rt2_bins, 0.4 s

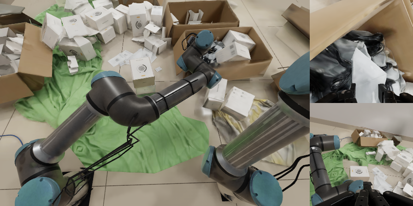R 572 -361 557, 6 83 -55, 98 5 17, 0. L 747 -334 138, 57 -33 -76, 54 -54 64, 41. Camera 69 1 751, 46 -2 -89, -3 -100 1

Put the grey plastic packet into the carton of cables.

0 128 128 128 128 128 128 255 130 127 120 128 128 128 91
